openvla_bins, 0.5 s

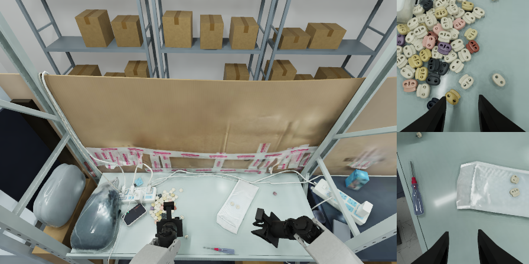R 228 390 789, -61 33 72, 41 -64 65, 30. L -121 398 867, -7 12 99, 100 -5 8, 32. Base. Camera 944, 1 -71 -71

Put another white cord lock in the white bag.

128 128 128 128 128 128 86 127 128 136 128 128 128 96 128 128 128
